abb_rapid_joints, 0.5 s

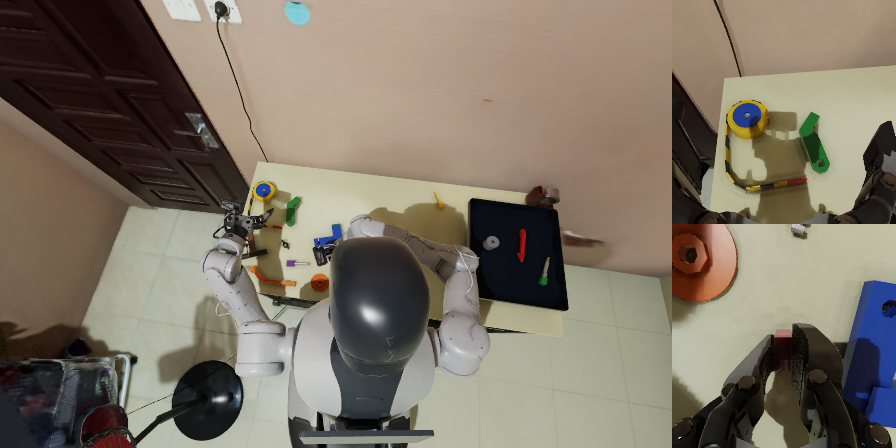R joints -23 -70 10 -93 -29 -36 62, 316 84 38, -16 48 -86, 95 30 -1, 12. L joints 83 -85 -123 -127 50 -33 -62, 457 339 256, 93 -27 -24, -28 -96 1, 121. Camera 26 56 1227, 34 1 -94, -1 -100 -1
T_ROB_R: MoveAbsJ [-23.4,-69.7,10.2,-92.9,-28.9,-36.4,62.2], vmax, fine, tool0;
T_ROB_R: g_MoveTo 11.7;
T_ROB_L: MoveAbsJ [83.0,-85.2,-122.8,-127.2,50.3,-33.1,-61.8], vmax, fine, tool0;
T_ROB_L: g_MoveTo 120.6;

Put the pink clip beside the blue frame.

T_ROB_R: MoveAbsJ [-24.3,-69.9,9.8,-91.8,-30.7,-36.9,60.8], vmax, fine, tool0;
T_ROB_R: g_MoveTo 0.0;
